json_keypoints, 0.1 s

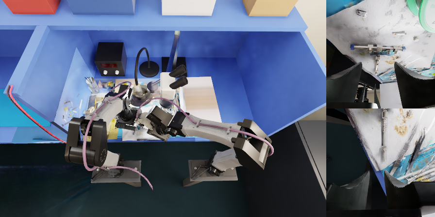R 154 22 55, 20 37 -91, 93 -35 6, 29. L 216 136 36, 0 -14 -99, 97 -25 4, 65. Camera -117 33 852, 46 -3 -89, -2 -100 2
{"right": {"points": [130.6, -22.7, 164.2, 131.3, 30.7, 54.0, 177.3, 13.3, 56.9]}, "left": {"points": [216.0, 153.4, 154.7, 257.0, 125.7, 37.4, 174.9, 147.3, 34.4]}}

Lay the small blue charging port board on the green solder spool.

{"right": {"points": [129.9, -22.3, 163.5, 130.4, 30.4, 52.8, 177.1, 12.6, 55.8]}, "left": {"points": [216.0, 153.6, 151.9, 257.4, 125.9, 34.8, 175.4, 148.1, 31.4]}}
